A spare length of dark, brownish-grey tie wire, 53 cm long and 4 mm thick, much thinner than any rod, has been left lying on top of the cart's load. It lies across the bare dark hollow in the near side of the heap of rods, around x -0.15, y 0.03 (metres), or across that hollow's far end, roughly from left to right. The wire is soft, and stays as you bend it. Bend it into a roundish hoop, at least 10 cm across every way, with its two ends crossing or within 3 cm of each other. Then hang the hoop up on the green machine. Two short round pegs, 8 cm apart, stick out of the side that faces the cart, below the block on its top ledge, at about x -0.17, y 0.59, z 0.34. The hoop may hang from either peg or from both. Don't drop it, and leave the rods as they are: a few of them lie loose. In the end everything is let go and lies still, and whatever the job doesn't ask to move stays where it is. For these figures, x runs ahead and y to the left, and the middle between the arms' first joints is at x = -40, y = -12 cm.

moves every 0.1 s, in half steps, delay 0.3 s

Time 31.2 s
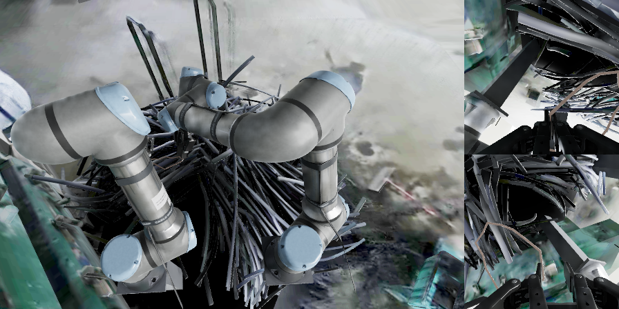C558 R458705379481581445557464426035 L422719379533575442554535576005

R525464506503502499508 L477490491506494513496
R527462505502502501508 L476490490506494513496
R528462503500500500508 L476490490506494513496
R530460504 L476488490508494514496
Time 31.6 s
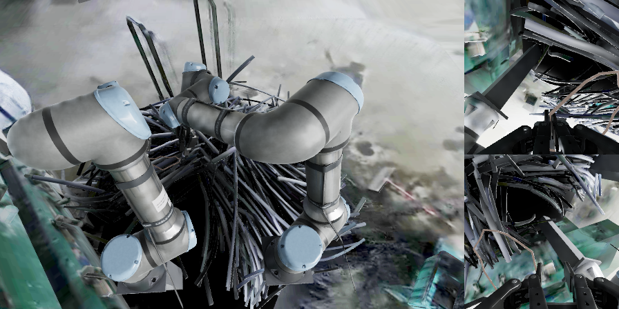C558 R461701380481581445557464426035 L420718378530578445551536579005

R530460504 L475488492507494516496
R530458504 L473488490507492516496
R526466504 L477490491506494513496
R526466504502500501507 L477490491506494513496
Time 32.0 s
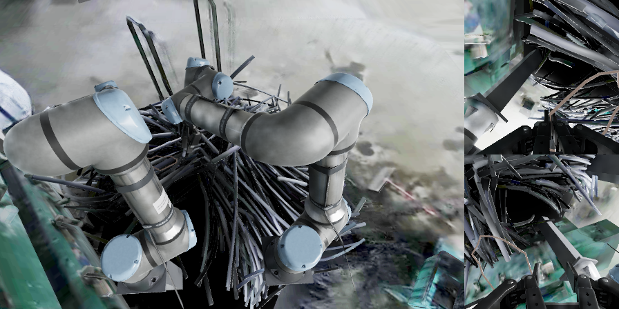C558 R464697380481582445557464426043 L417717377528580447547536580005

R526466504502500501507 L477490491506494513496
R527462505502500501507 L477490491506494513496
R528460503502500501507 L476490490507494516496
R530460504 L476488490507494516496
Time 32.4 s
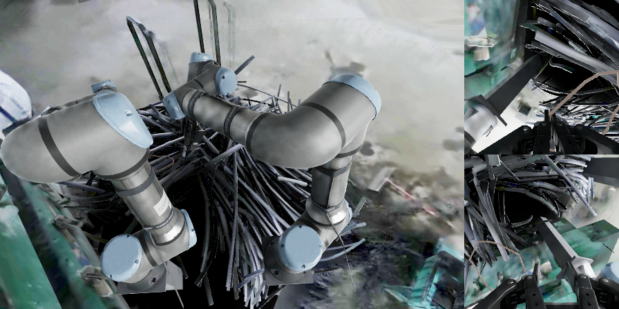C558 R467692380481581445557464426043 L414716376524584451542537583005

R530458504 L474488489507494516496
R530458504 L474488489507492516496
R526466504 L477490491506494513496
R518476504 L473488490507492516496
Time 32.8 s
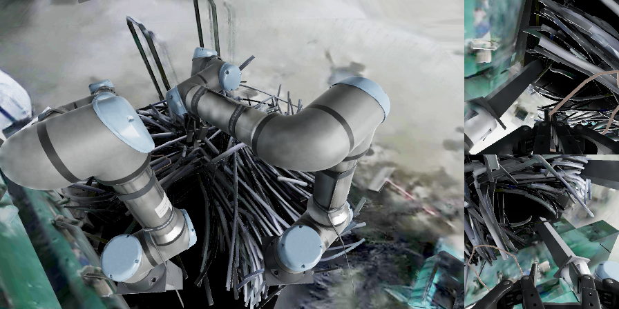C558 R471688380481582446557464426050 L412715375520586453538537585005

R512484503 L470486488507492519496
R505490503 L463484487510490522496
R502494504 L460482485511490523496
R501496503 L466484486509492520496
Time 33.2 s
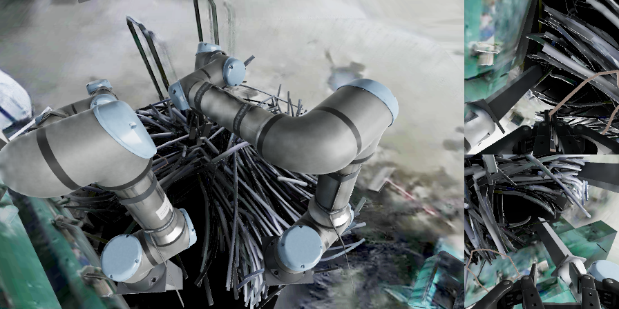C558 R474684381481582446557464426050 L409713374515589456534537587005

L464484485511490521496
L464484485510490522496
L460482485511490523496
L458482484512488526496
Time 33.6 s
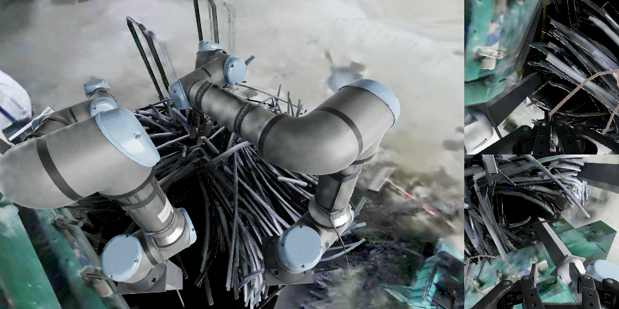C558 R474683381481582446557464426050 L405711372509591460527536589005

L466484486509492520496
L464484485510490522496
L464484483510490522496
L460484480510490525496
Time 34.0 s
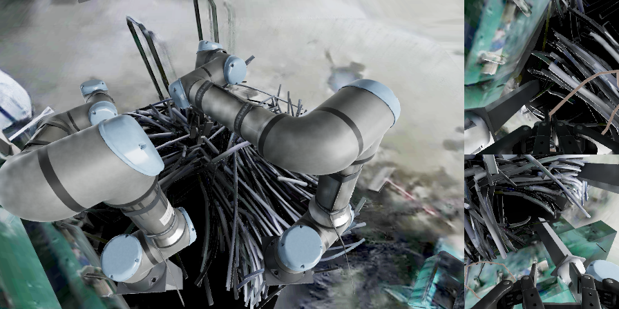C558 R474683381481582446557464426050 L400709371502594465520534592005

L458484481510490525496
L466486484509492520496
L466486484509490520496
L464486483510490522496
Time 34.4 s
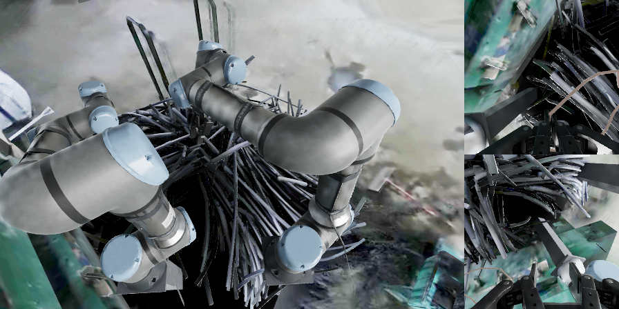C558 R474683381481582446557464426050 L396707369494595468513532594005

L460486480511490523496
L459486479512488526496
L467488482508490521496
L465488481510490522496
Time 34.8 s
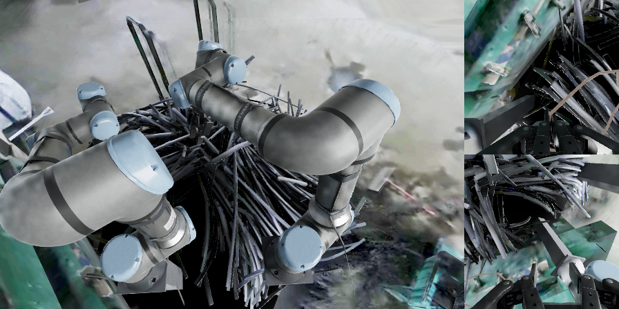C558 R474683381481582446557464426050 L392706367488595471508530595005

L466488479510490522496
L461488479511490523496
L458488477510490525496
L466490479509492520496
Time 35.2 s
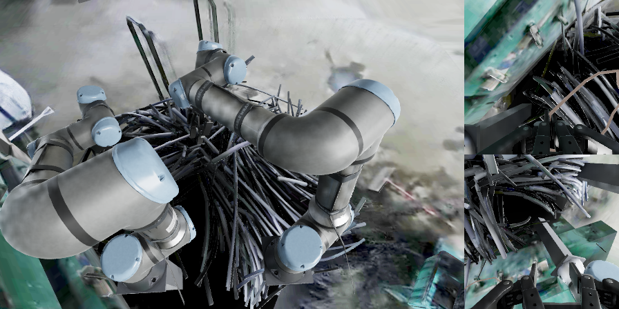C558 R474683381481582446557464426050 L387704365479595475500526597005

L466490479508490521496
L464490478510490522496
L461488476511490523496
L459488475512490526496
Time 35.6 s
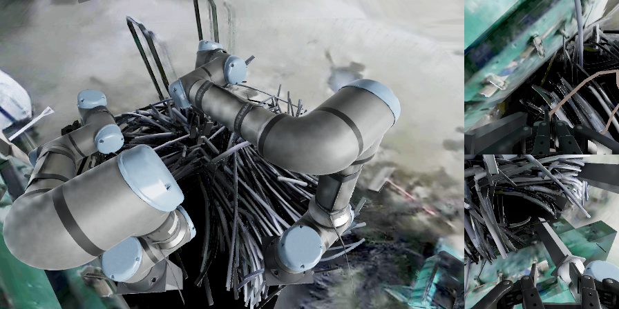C558 R474683381481582446557465426050 L383703363472593478495522598005

L467490477509492520496
L465490476508490521496
L465492476510490522496
L462492474511490523496
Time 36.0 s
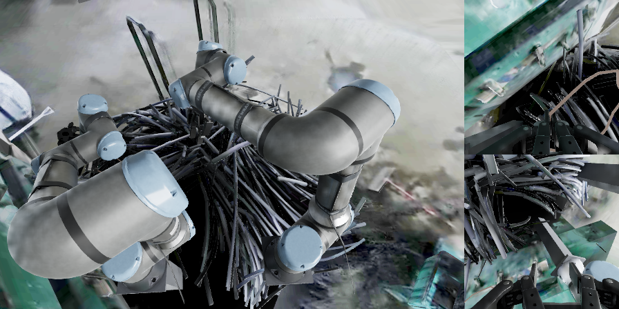C558 R474683381481582446557464426050 L379702360463591481489516598005

L460490473510488525496
L466492475509490520496
L466492475508490521496
L465492474510490522496
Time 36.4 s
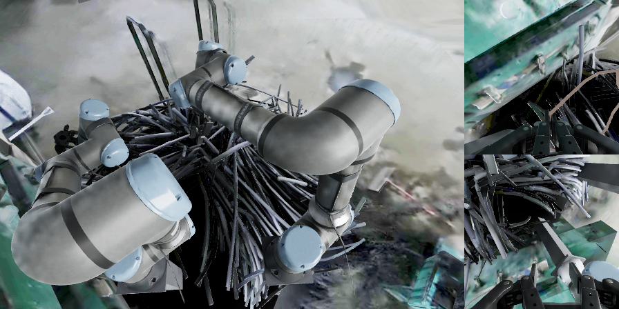C558 R474683381481582446557464426050 L374701358456588483484511598005

L463492473511490523496
L461492469510490525496
L467494473511492521496
L467494473510490522496
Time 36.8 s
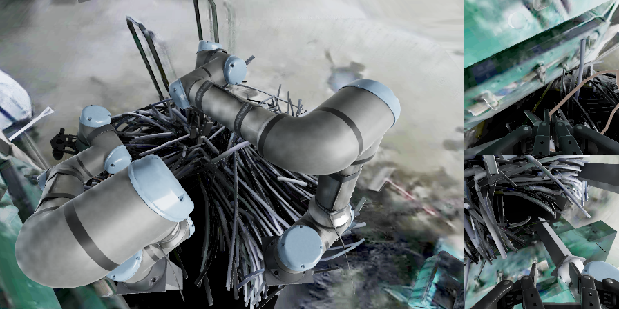C558 R474683381481582446557464426050 L371700355449585484480506598005

L466494472510490522496
L464494471510490522496
L461496469510490525496
L466496472508490521496
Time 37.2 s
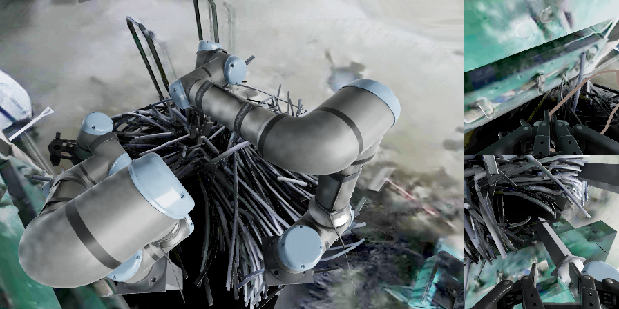C558 R474683381481582446557464426050 L366699352441580486475499597005

L467496470508490521496
L467496470508490521496
L463496468510490522496
L463496465511490523496
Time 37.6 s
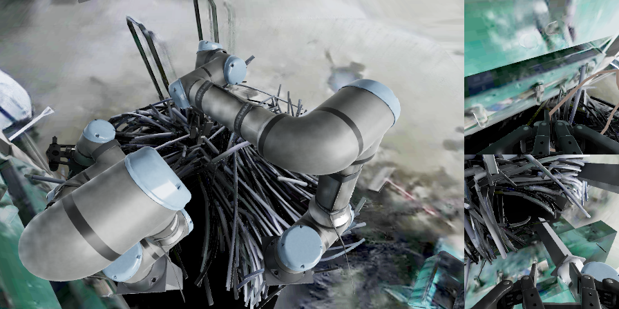C558 R474683381481582446557464426050 L362698349434574487472492596005

L467496470511492521496
L467496470510490522496
L467496470510490522496
L464496466510490522496
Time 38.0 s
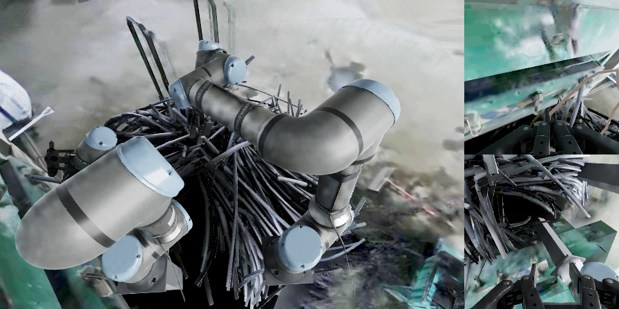C558 R474683381481582446557464426050 L357698345428568487469485594005

L463496465509490524496
L468496468508490521496
L469496470508490521496
L470496472509490520496
